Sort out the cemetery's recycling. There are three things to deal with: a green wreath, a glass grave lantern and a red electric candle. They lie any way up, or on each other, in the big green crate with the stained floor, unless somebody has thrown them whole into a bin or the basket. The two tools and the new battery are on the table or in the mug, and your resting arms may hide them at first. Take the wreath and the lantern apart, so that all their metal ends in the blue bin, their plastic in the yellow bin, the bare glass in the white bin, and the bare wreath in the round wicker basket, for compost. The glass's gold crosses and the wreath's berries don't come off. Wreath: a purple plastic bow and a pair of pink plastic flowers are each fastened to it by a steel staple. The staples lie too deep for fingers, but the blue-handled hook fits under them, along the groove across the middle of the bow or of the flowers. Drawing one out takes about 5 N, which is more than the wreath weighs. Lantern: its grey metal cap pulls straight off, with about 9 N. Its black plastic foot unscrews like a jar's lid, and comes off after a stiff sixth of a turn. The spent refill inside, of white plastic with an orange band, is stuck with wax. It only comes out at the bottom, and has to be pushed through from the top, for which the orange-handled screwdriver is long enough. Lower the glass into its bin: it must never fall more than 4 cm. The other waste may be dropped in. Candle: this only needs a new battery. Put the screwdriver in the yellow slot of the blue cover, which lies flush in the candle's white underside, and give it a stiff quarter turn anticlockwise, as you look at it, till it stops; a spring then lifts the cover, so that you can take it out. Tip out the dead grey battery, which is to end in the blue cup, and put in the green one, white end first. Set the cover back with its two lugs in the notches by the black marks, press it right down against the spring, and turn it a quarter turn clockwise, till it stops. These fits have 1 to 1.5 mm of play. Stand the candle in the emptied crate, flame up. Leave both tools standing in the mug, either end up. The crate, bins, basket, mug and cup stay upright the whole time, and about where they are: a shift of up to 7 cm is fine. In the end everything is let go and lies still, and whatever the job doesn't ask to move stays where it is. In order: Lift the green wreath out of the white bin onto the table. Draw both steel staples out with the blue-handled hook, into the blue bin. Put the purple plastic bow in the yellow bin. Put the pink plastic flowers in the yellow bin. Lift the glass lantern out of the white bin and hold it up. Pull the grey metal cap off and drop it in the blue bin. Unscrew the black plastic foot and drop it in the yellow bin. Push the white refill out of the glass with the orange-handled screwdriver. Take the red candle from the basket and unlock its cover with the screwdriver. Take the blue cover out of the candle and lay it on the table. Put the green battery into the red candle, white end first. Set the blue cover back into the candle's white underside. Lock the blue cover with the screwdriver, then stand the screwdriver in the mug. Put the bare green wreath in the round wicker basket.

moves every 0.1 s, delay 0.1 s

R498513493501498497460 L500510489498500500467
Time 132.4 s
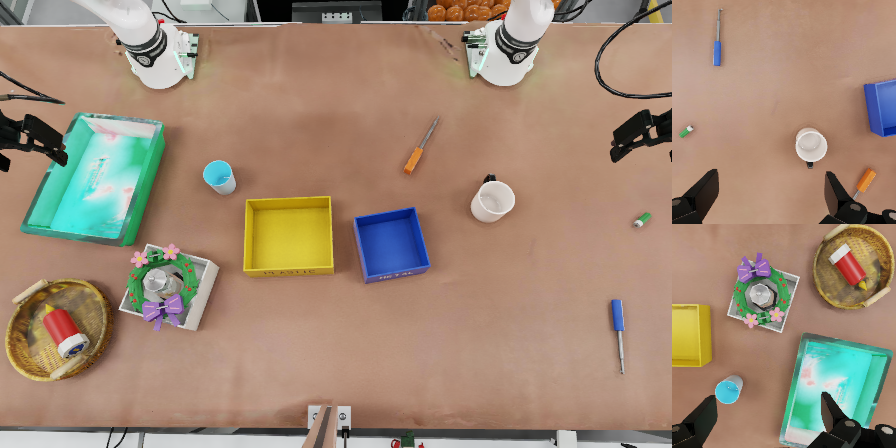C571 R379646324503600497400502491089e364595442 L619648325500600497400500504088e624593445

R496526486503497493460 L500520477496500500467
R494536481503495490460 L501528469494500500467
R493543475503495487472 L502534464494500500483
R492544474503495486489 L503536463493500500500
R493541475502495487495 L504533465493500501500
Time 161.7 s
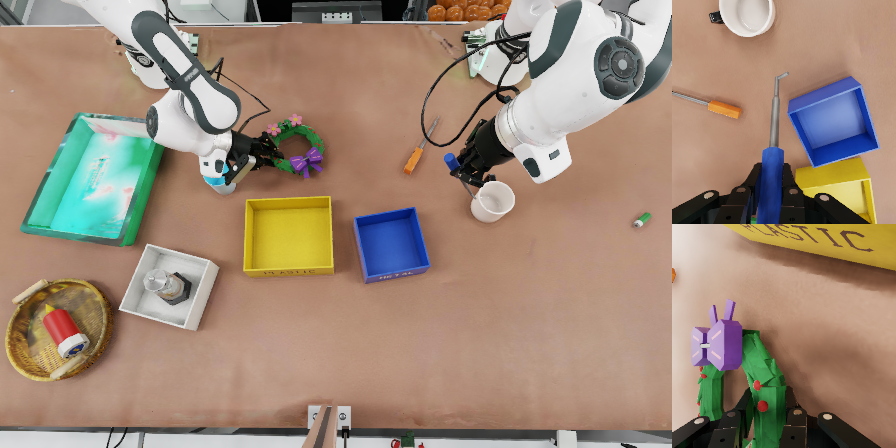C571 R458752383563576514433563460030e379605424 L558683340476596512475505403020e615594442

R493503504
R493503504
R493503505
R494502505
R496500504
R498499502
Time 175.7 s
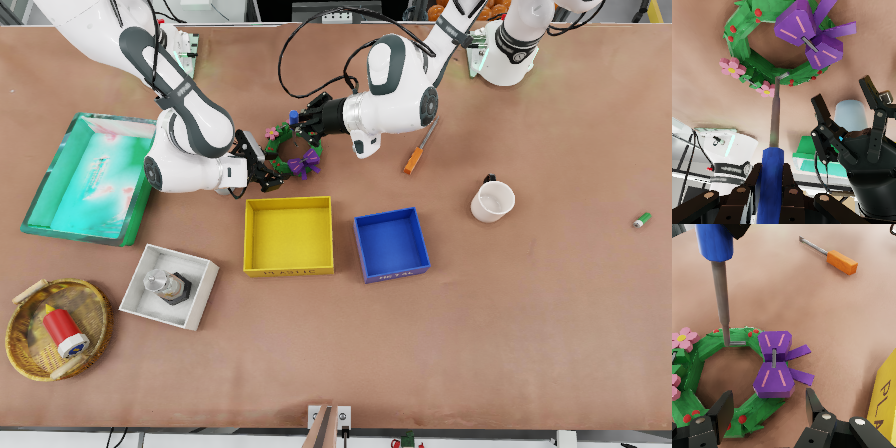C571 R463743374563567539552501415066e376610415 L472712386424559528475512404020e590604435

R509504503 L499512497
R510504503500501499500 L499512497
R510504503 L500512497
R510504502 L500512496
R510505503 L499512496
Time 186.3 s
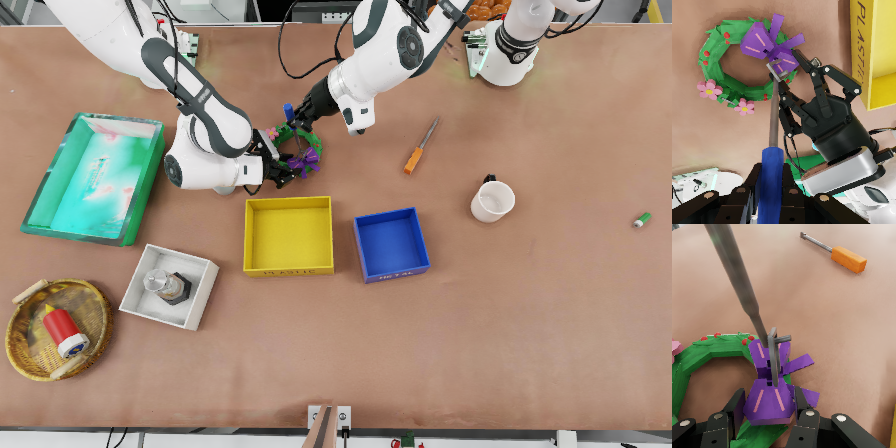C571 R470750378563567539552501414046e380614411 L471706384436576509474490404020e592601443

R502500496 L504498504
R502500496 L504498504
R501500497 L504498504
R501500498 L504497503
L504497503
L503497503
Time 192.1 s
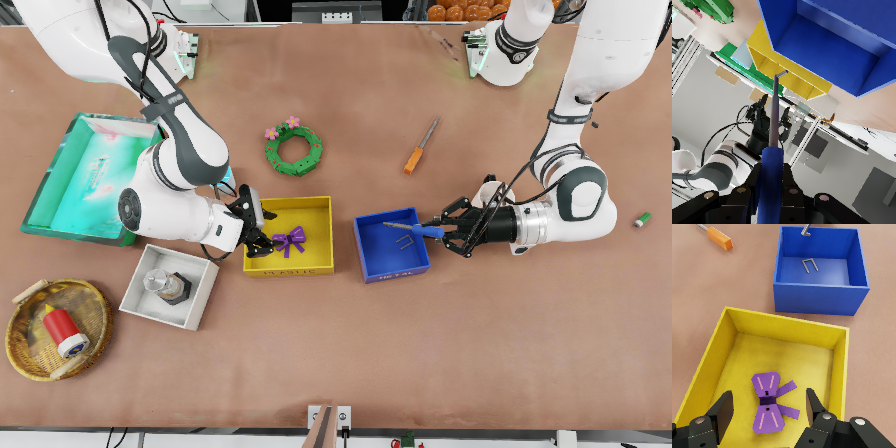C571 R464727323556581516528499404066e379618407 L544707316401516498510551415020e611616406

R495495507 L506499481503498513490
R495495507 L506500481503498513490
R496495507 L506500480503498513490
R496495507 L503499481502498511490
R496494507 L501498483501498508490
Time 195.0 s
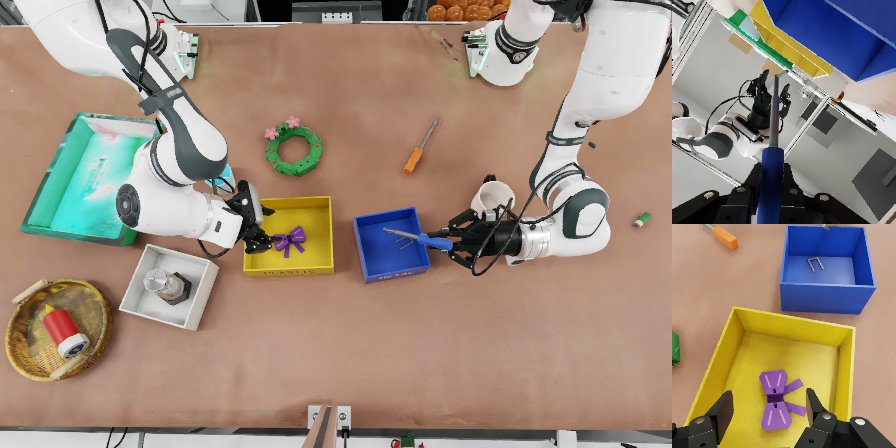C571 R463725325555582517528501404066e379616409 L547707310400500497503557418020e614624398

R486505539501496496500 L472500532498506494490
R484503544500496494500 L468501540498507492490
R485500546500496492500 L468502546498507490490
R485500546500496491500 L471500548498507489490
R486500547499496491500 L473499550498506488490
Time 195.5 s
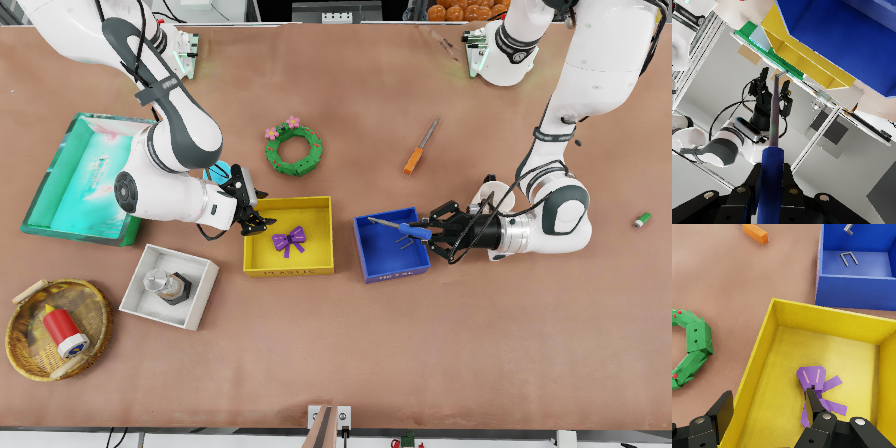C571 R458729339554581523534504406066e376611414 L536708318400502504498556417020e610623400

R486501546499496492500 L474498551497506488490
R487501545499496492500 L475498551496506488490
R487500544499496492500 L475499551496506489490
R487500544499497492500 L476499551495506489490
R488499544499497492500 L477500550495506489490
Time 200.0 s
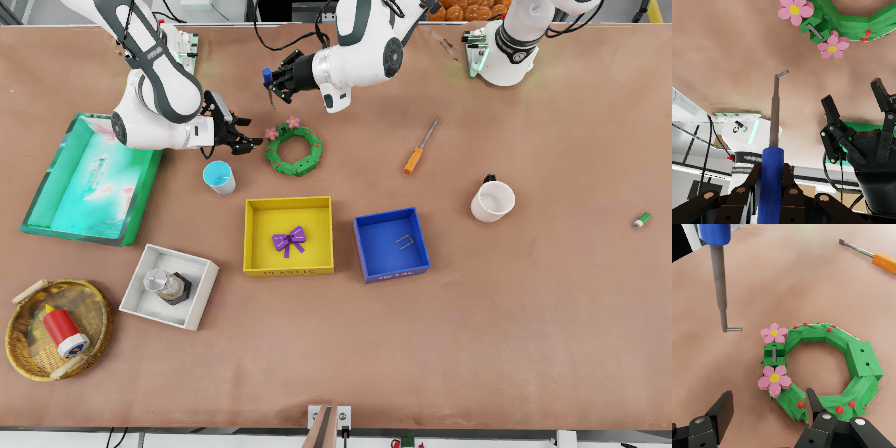C571 R443740398564567539552501414066e371598435 L455707413423557529474514404020e587603443

L501502497497499497490
L501502497497499497490
L501502497497499497490
L501502497497499497490
L501502497497499497490
L501501498497500498490
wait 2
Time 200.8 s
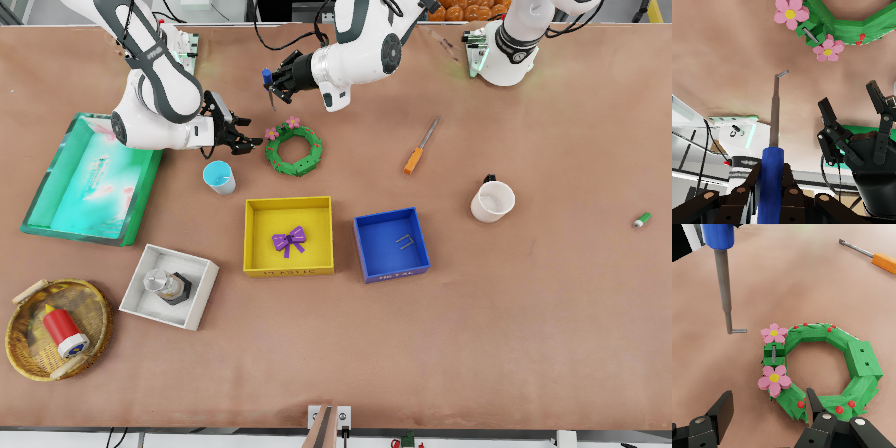C571 R443739398564567539552501414066e371598435 L455708413424560527475512404020e587603443

L501500498
L501500498
L501499499
L501500499
hold
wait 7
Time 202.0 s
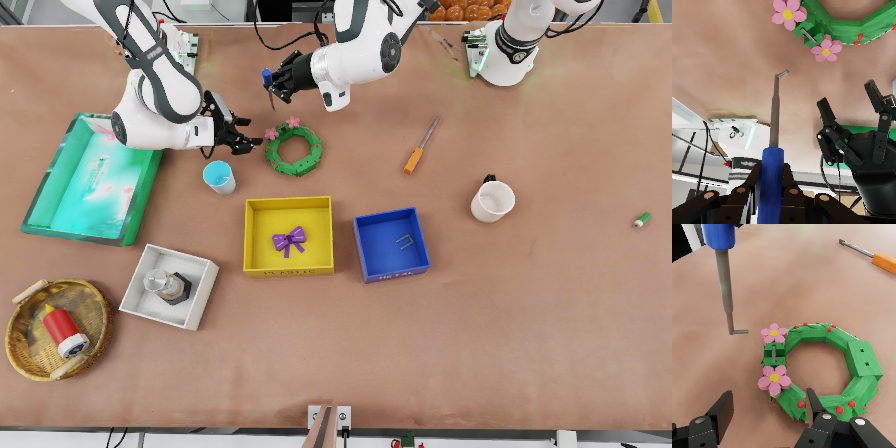C571 R443739398564567539552501414066e371598435 L455708412425560527475511404020e587603443

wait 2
R501502501 L501502500
R503504502 L501505499501500501490
R504505502 L501507499
R506506502 L501509499501500502490
R507507501500500501500 L500510499501500503490
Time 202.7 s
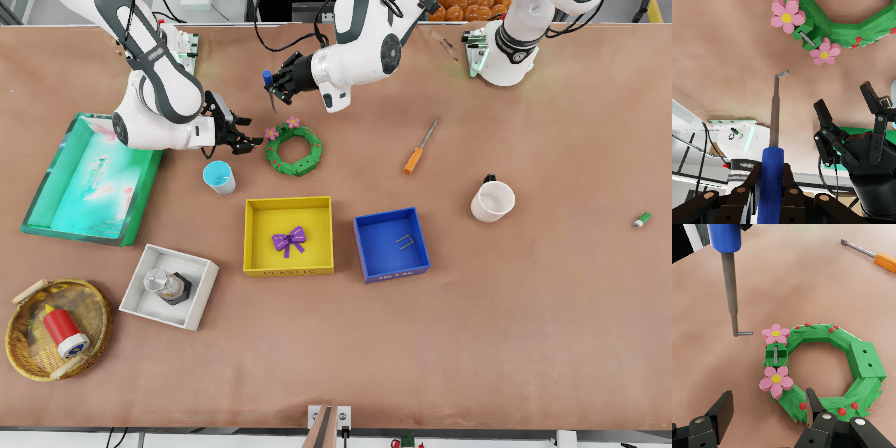C571 R444740398564566540552501415066e372598434 L456709412425560527475512404020e587603443

R508507500 L499509499501500504490
R508508499 L499508499501500504490
R508509499 L499508499501500505490
R508509500 L498506498500500505490
R508509500 L498506498500500505490
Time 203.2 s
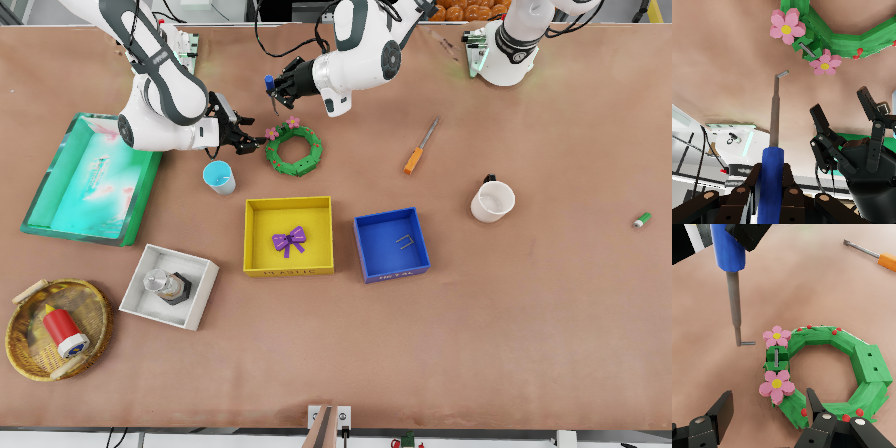C571 R446742400563566541553502415066e372599432 L456713412425560527476512404020e585604442

R509509501 L498506498500500505490
R508509501 L498505498501500505490
R508509501 L498505498501501504490
R508509501 L498506498501501504490
R508509500 L497504498500501504490
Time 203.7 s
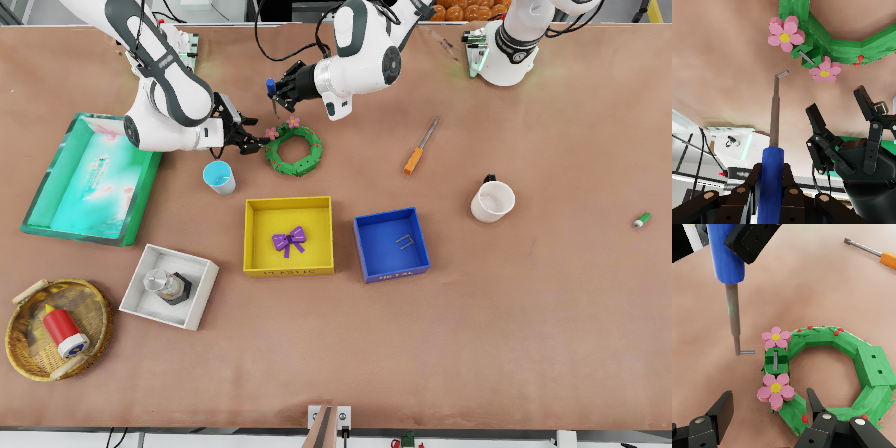C571 R447744401564565541553502415066e373600430 L457716412424560527476512404020e584606441

R508509501 L497505498500500505490
R509510501 L496505498500500505490
R508509501 L496504498500500505490
R508509501 L496505498500500504490
R508509501 L496505498500500504490
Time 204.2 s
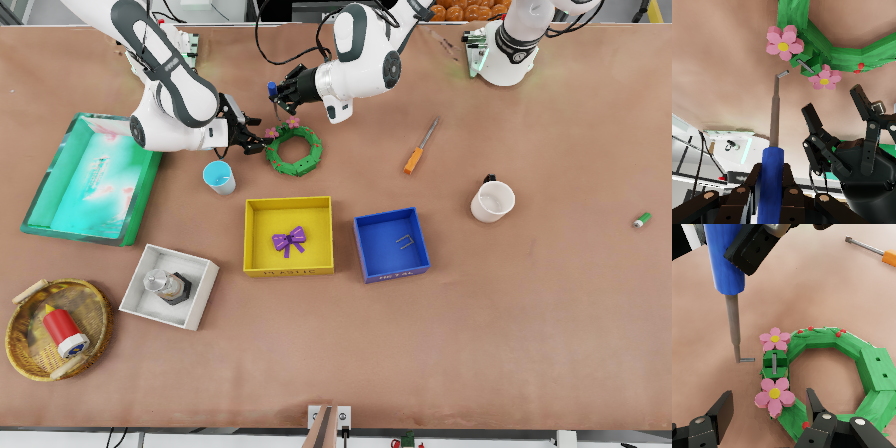C571 R450746402564565541553502415066e373601428 L457719412424560527475512404020e583606441

R507509501 L495504498500500504490
R508509501 L495502498500500504490
R508510502 L495500498500500504490
R507509501 L495498498500500505490
R506508500e501504493 L496498498500500505490
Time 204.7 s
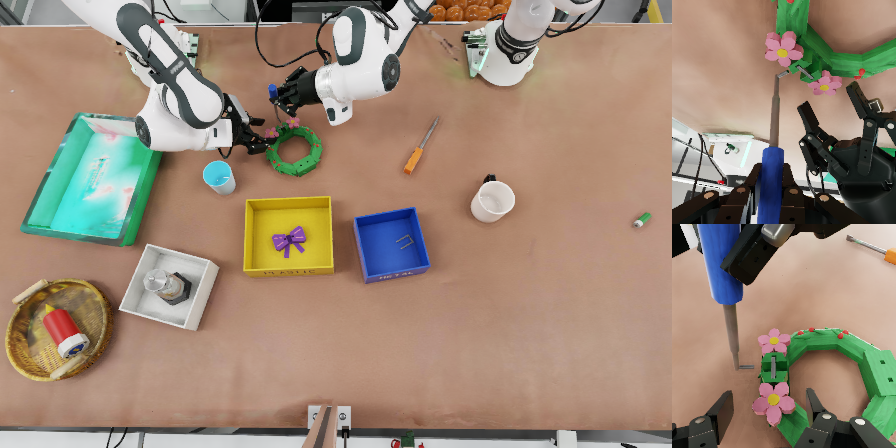C571 R451747403564565541553502415066e374602426 L457721412424560527475512404020e582607440

R504506499e500503494 L496498498500500505490
R503504498 L496498498501500504490
R501503497 L496497498501500504490
R499503496 L496497498501500504490
R499503496 L496497498501500504490
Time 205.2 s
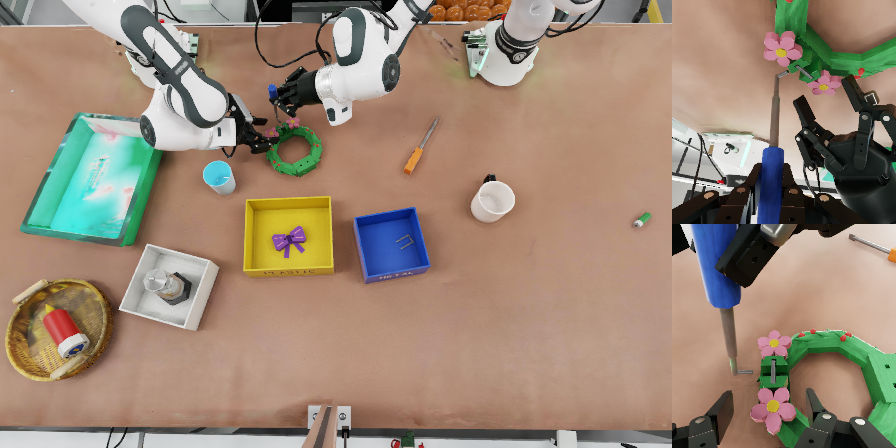C571 R453749404563566541553502415066e374603425 L457721412424559527475512404020e582607440

R500502497 L497497498501500504490
R500502499 L497497498501500504490
L497498498500500504490
L497498499500500503490
L497498500500500503490
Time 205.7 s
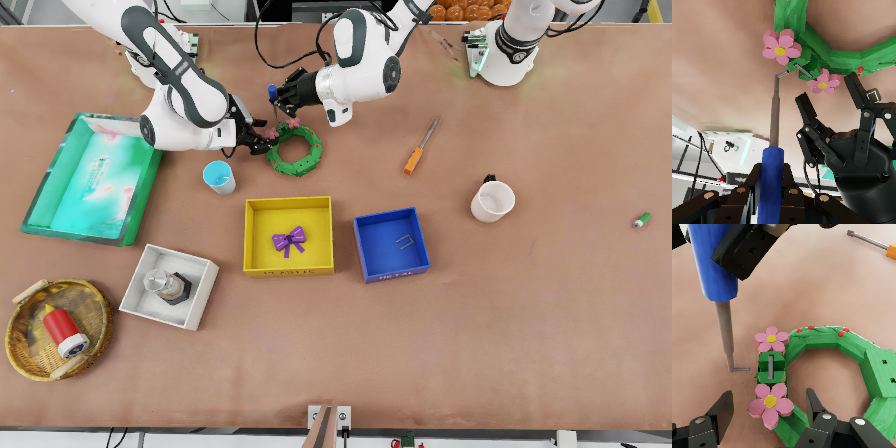C571 R452749403563567540552501415066e374603425 L457721412424559527475512404020e582607440

L497498500
L497498500
L497498500
L497498500
L497499500
hold
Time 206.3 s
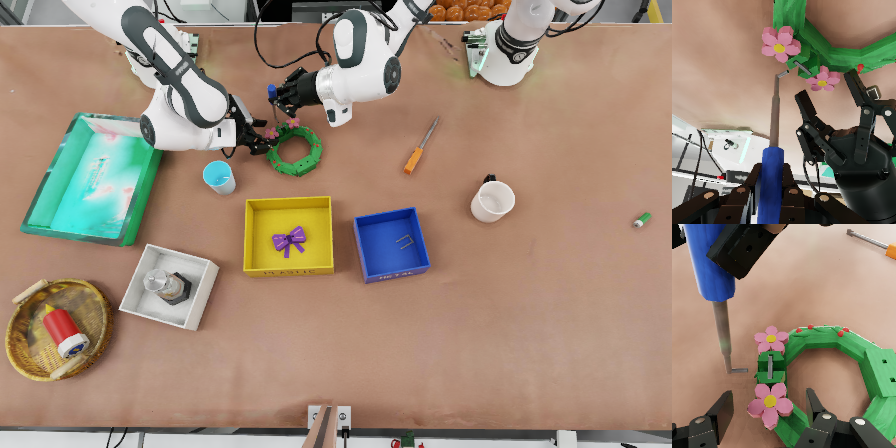C571 R453749403563567540552501415066e374603425 L456721411423557527475512404020e582607440

hold
hold
hold
hold
hold
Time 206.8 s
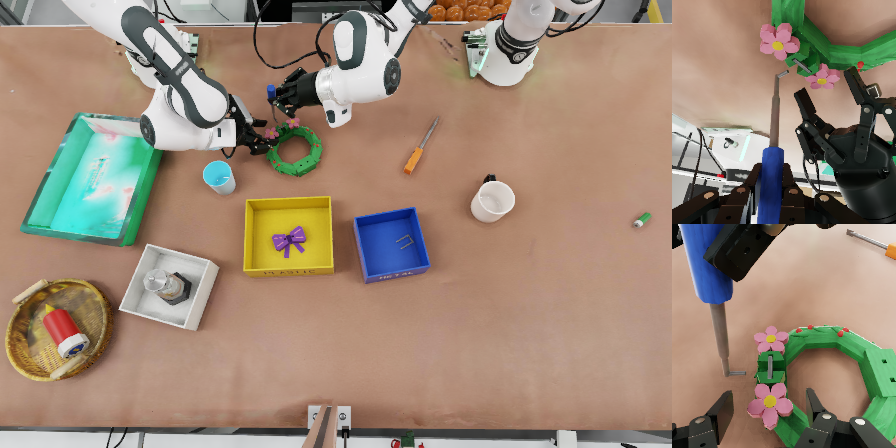C571 R453749403563567540552501415066e374603425 L456721411422557527475512404020e582608439

hold
hold
R500500500501500500460 L502501499
R500500500501500500460 L503501497
R500500500501500500460 L505501496
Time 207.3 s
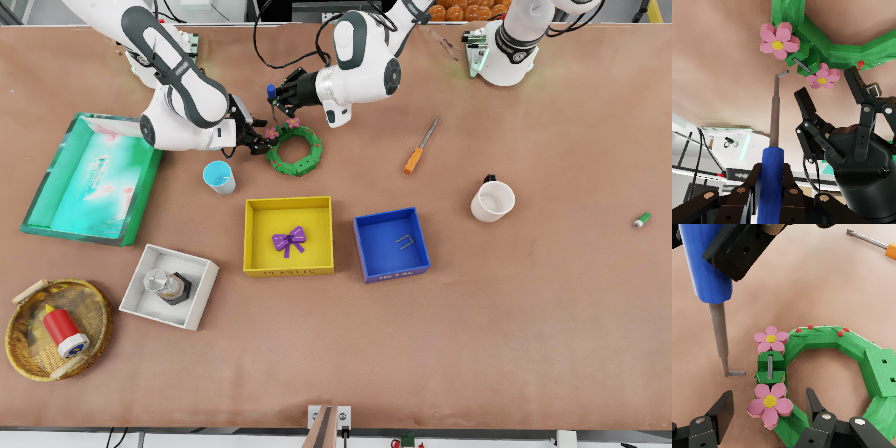C571 R453749403563567540552501415057e374603425 L456721411422556527475512404020e582608439

R500499500501500500460 L506501496
R500499500501500500460 L507501495
R500499500501500500461 L508501495
R500499500501500500461 L509502494
L510502493
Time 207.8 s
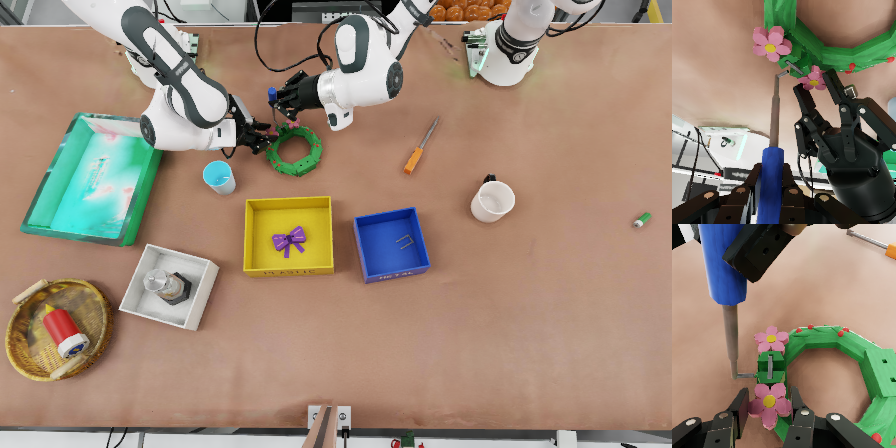C571 R453749403563567540552501415040e374603425 L456721409421556526476511404020e582608438

L511502493
L512502492
L514503490
L515503489
R499500503 L515503490
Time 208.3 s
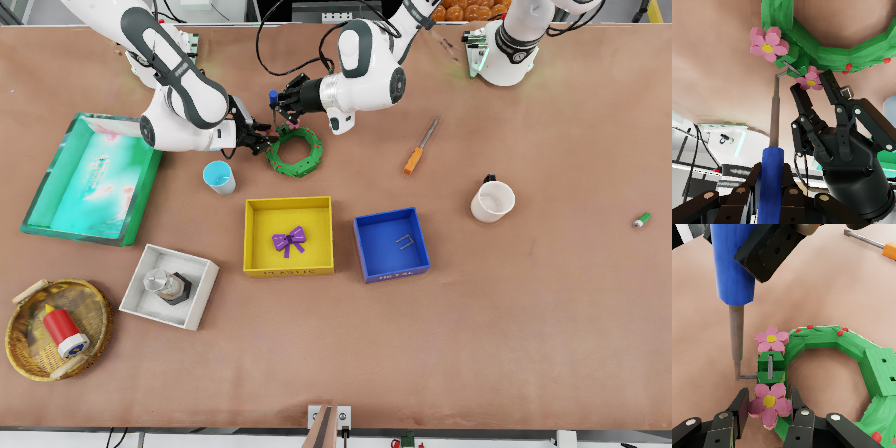C571 R453749402563567539551502414040e374604424 L457720407421555527476513404020e582608437

R499500504 L516504489
R499500504 L517504488498501498490
R499500505 L517504488498501498490
R498501505 L516505489498501497490
R498501505e496500499 L516505491498501497490
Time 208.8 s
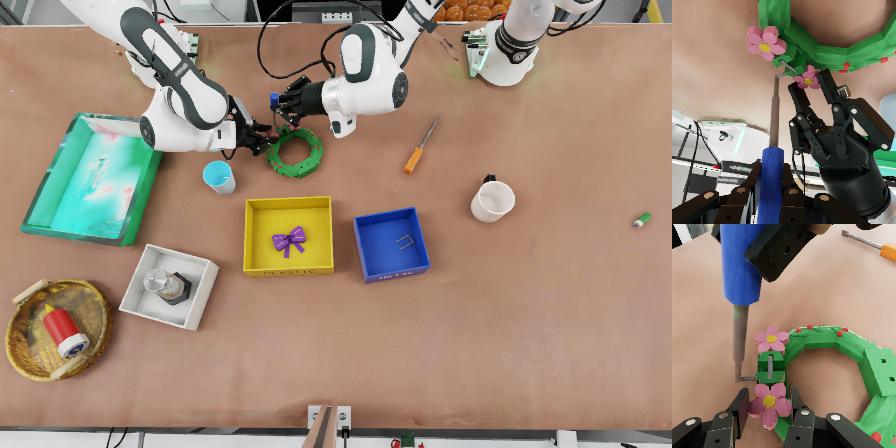C571 R453749402564567539551502414040e374604424 L458720405420553527476513404020e583608436

R498501505 L515506494498501497490
R498501505 L514506495497501497490
R497501505 L514506496497501497490
R497501505 L514506496498501496490
R497501505 L514506496498501496490
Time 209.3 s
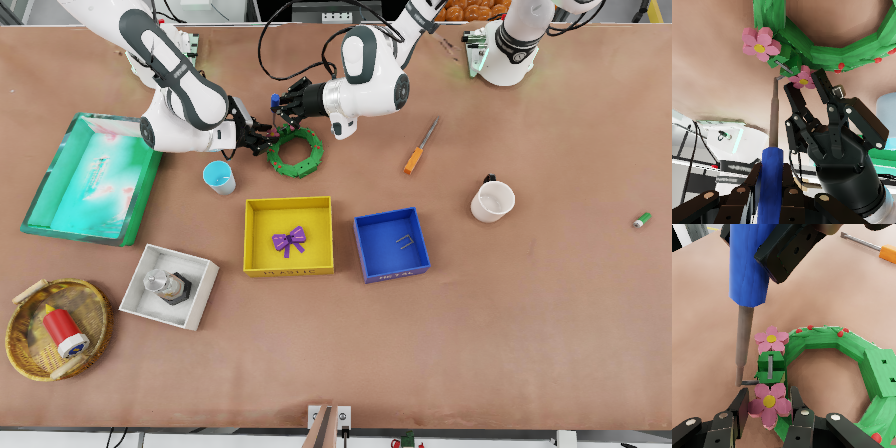C571 R454749402564566539551502414040e373604423 L458720404420553527476513404020e583608436

R496501504 L514506496498501496490
R496501504 L514506496498501496490
R496501504 L514506496498501496490
R496501504 L514506496498501496490
R497501504 L513505496498501497490
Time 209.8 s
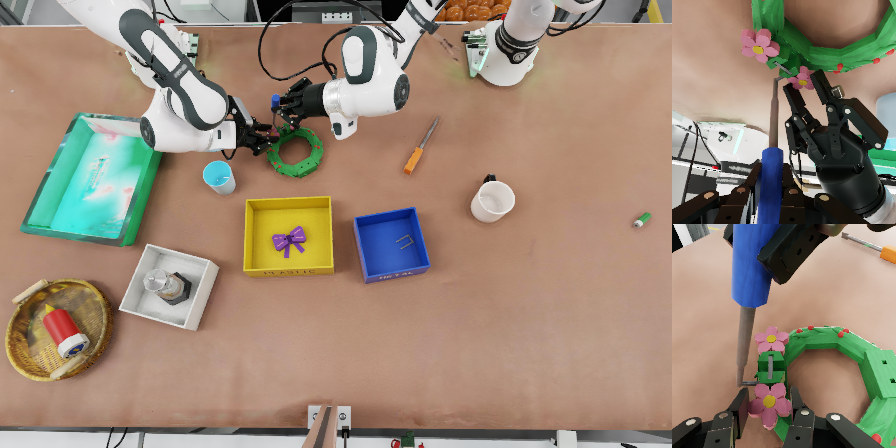C571 R453749402564566540551502414040e373604423 L459720404420553528475512404020e583608436

R497501504 L511504497499500497490
R498501504 L509502498
R498501504 L507500498
R498500504 L507500498
R498500504 L506499498
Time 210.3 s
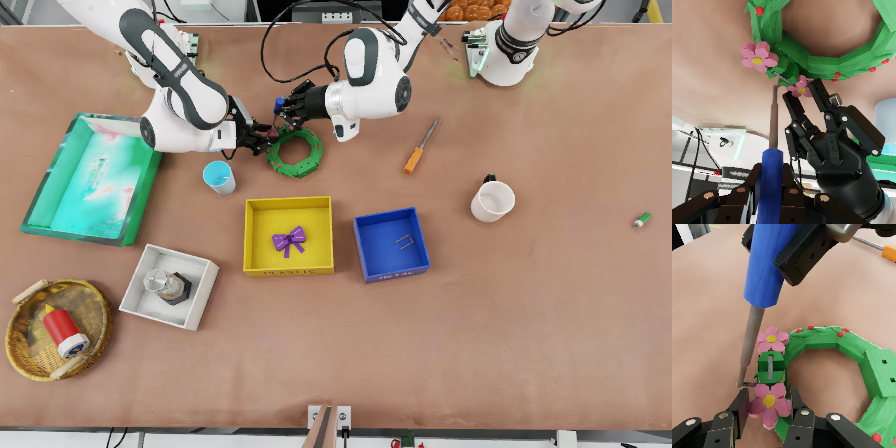C571 R453749402564566540552502414040e373604423 L460721404421555528474512404020e583608436

R498500504 L506499498
R498500504 L506499499
R498500504 L506499499
R498500504 L506499499
R498500504 L506499499
R498500504 L506499498
R498500504 L506498499
R498500503 L506496499
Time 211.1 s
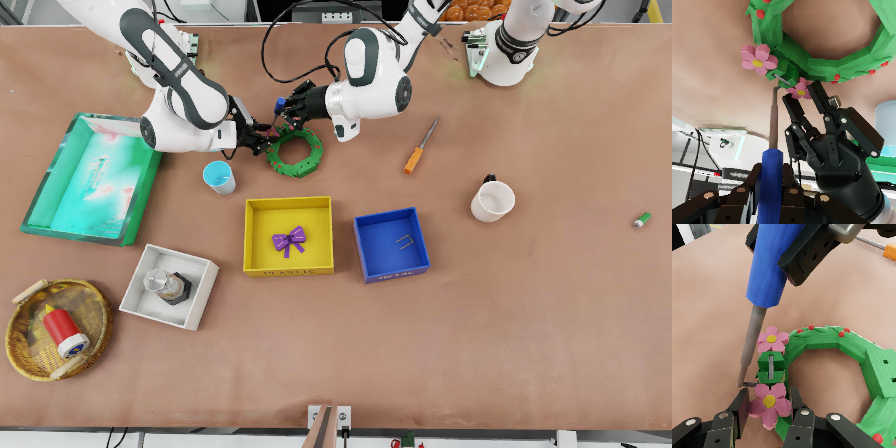C571 R453749402563566540552502415040e373604423 L461722404421555528474512404020e583608436

R498500502 L506495499
R498500501 L505494499
R498500501 L505494498
R498500501 L505494497
R498500501 L504494497
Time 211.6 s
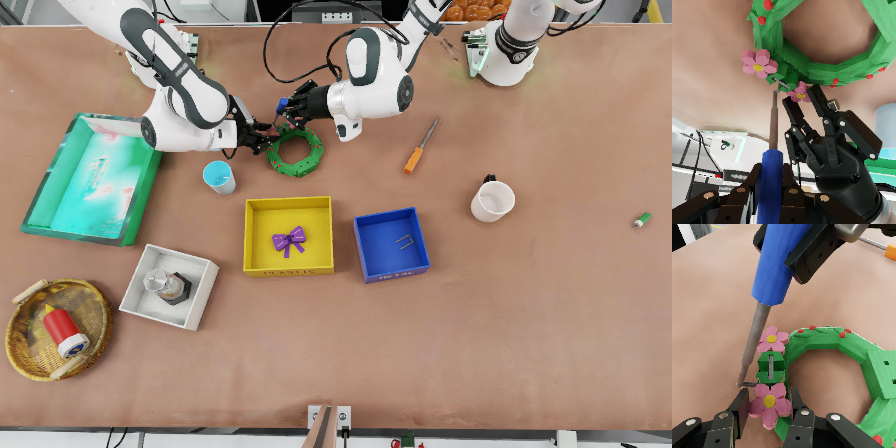C571 R453749403563566540552502415040e373604423 L462722404422556528474512404020e584608436

R498500501 L503493497
R498500501 L503493497
L502493497
L502493498
L502492498
L501492498
L501492498
L500491500498499499490
L499490502496499498490
L497489504494499497490
L496489505492498496490
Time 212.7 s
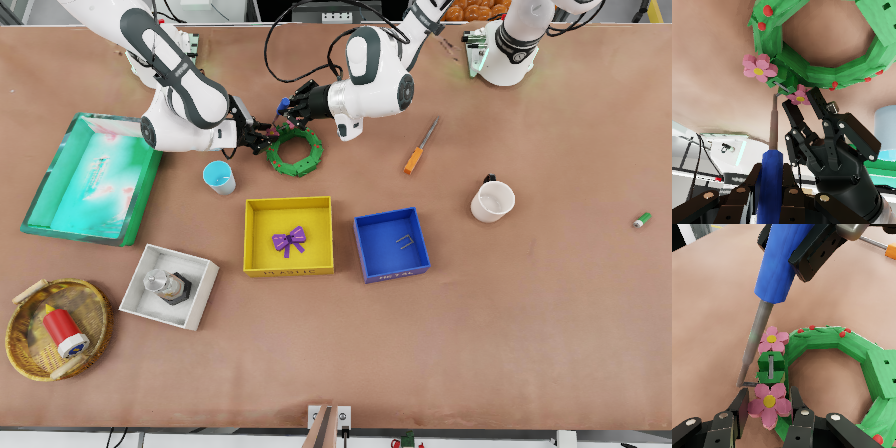C571 R453749403563566540552502415040e373604423 L463722404423557527474511404020e584607437

L496488505492498496490
L496488505492498496490
L496486505493499496490
L496484504493499496490
L496481504493498496490
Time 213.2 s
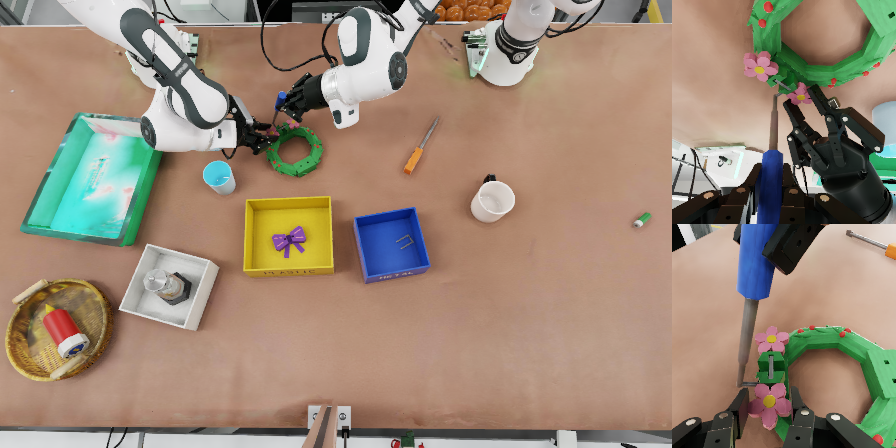C571 R453749403563566540552502415040e373604423 L461721407426564522474504403020e584606441

L496479504493498497490
L496477504494498498490
L496474503494498498490
L496474508496499498490
R500499497 L495475515497500498490
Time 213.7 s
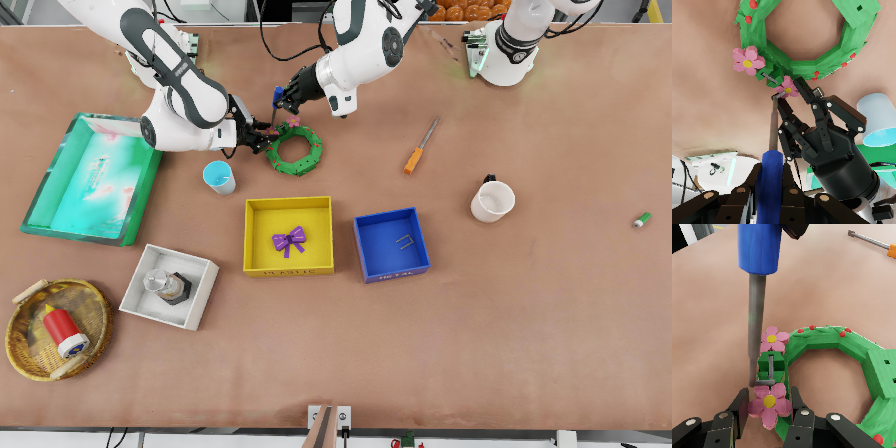C571 R453749404563566541552503415040e373604424 L460716405429569514476495403020e585604444

R501499496 L495476518498501498490
R501499496 L495476519498501498490
R501499496 L495476518497500498490
R501499496 L496476517497500498490
R501499496 L497482516
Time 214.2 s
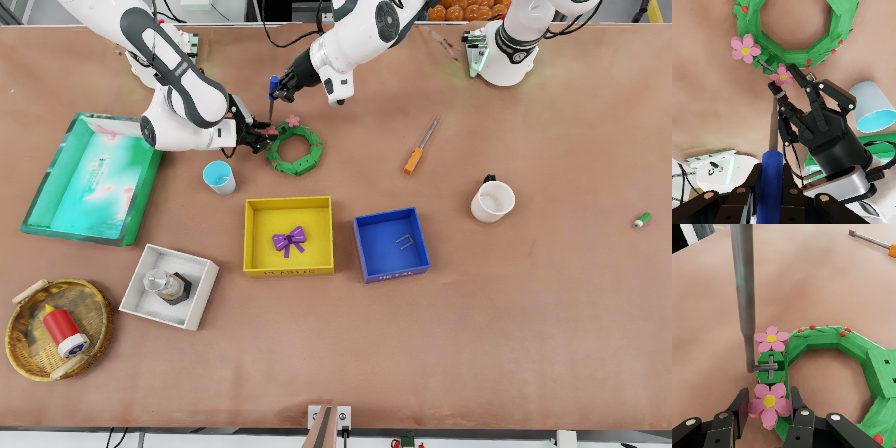C571 R452749404563566541552503415040e373604424 L459708406432572510476490403020e588601447

R501499496 L498488515
R501499496 L498494513
R501499496 L498497512
R501499496 L498498510
R501499496 L498497508
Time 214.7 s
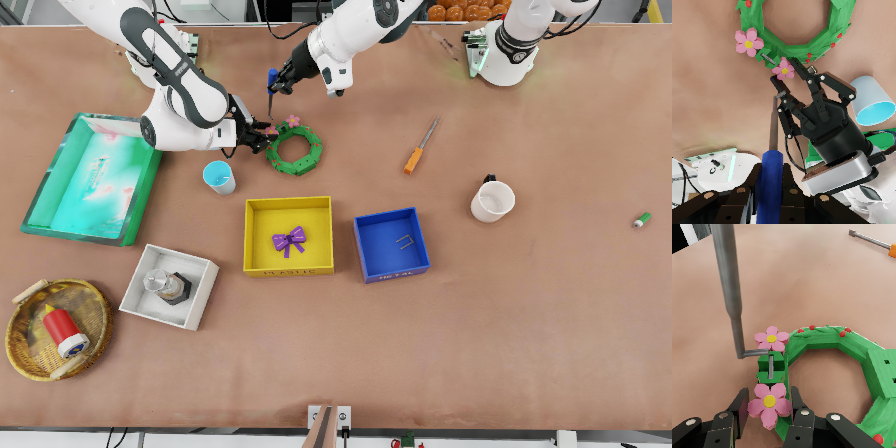C571 R452749404563566541552503415040e373604424 L459705408432573509476489404020e590600449

R501499496 L498497507
R501500496 L498496507
R501500497 L497496508
R501500498 L497496508
R501500498 L497496508
R501500498 L497496508
R501500498 L497496508
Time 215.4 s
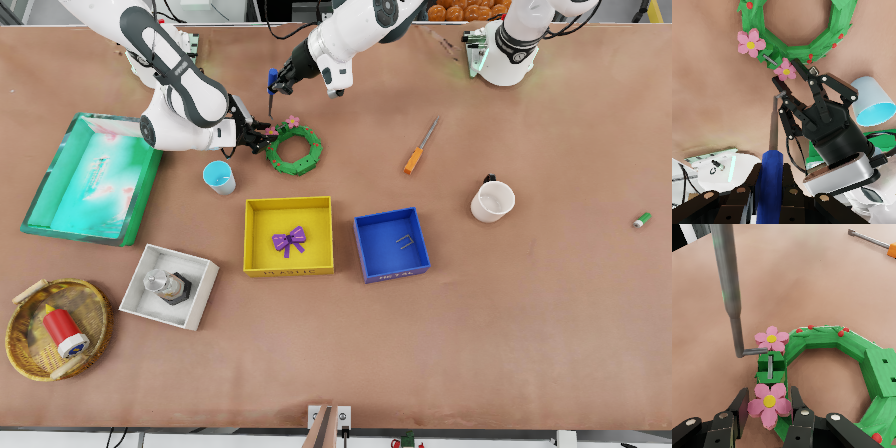C571 R452749403563567540552502415039e373604424 L459705408433573509476489404020e590600449

R501500498 L498497507
R501500498 L499498505
R501500498 L500499503
R502500498
R502500499
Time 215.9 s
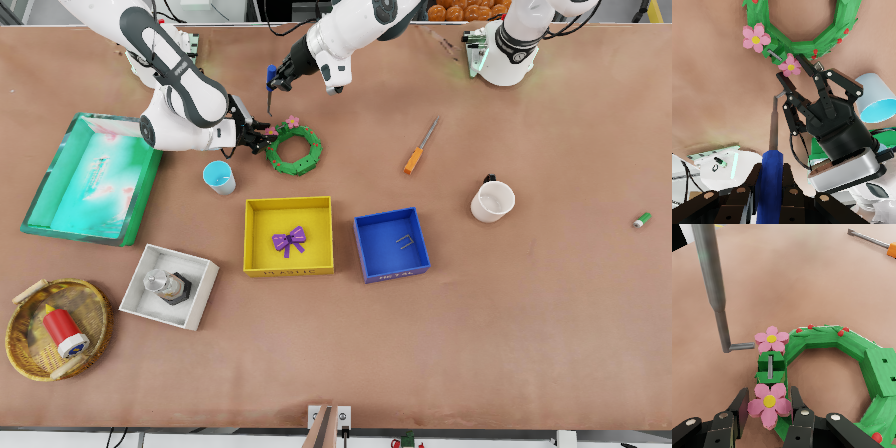C571 R452749403563567540552502415039e373604424 L458704410432573509475490404020e590600450

R502500499
R502500499
R502500499
R502500499
R502500499
R502500499
R502500499
R502500499 L498507501504500498490
L498513500507501496490
L497519500509502495490
L496524496511502494490
L494527493511502494490
L490528491510502494490
